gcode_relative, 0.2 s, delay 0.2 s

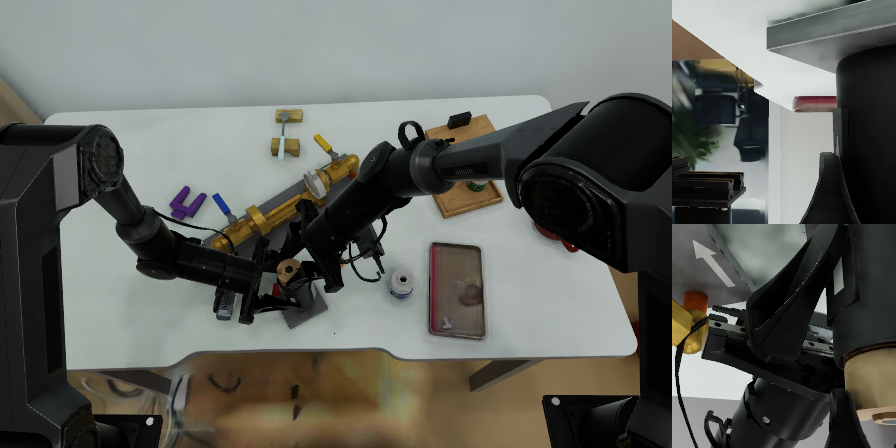R 238 80 146, -20 64 -74, -95 -30 -1, 40. L 236 86 60, -13 -88 -46, 99 -13 -1, 50. Camera -10 0 728, 48 2 -87, -3 -100 -3

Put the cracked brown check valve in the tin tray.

T1 G91 G1 X-0.3 Y-0.7 Z16.1 A0.0 B0.0 C0.0 S0.0
T2 G91 G1 X0.3 Y-0.2 Z0.0 A0.0 B0.0 C0.0 S9.6
